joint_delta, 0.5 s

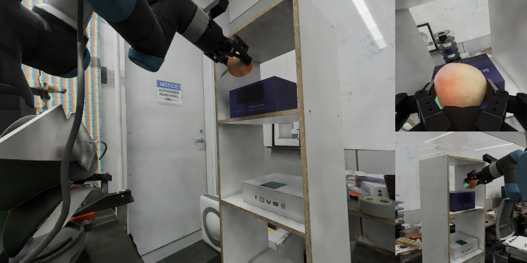R joints -224 -60 141 -234 -50 -3, 555 -125 167, 94 0 -34, -9 -97 -24, 68. Camera 146 -461 -56, 58 81 3, 81 -58 -4

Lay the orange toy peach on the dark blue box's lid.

R603589325554407554460
